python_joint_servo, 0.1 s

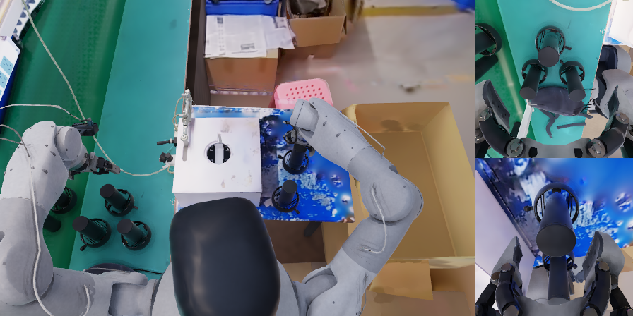R joints 41 -62 -53 -81 60 48 56, 510 -244 173, 16 -6 -99, -35 -94 0, 81. L joints 92 68 -76 -106 -67 -10 -61, 354 386 305, 16 0 -99, 0 -100 1, 126. Camera -37 -38 1181, 44 1 -90, 0 -100 -1
right.servo_j([0.724, -1.089, -0.922, -1.418, 1.047, 0.843, 0.970])
right.gripper.move(0.081)
left.servo_j([1.604, 1.178, -1.331, -1.851, -1.169, -0.166, -1.061])
left.gripper.move(0.126)

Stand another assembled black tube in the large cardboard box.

right.servo_j([0.709, -1.099, -0.955, -1.433, 1.090, 0.829, 0.909])
right.gripper.move(0.076)
